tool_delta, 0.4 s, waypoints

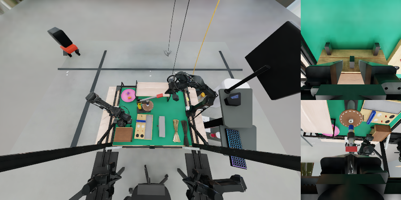R 131 627 346, -74 67 -7, 9 0 -100, 0. L -289 954 129, -2 89 -46, 100 1 -2, 32. Camera 1024, 0 91 41, 100 0 0

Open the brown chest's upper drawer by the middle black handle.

R500500500500500500500 L497502518499537499499
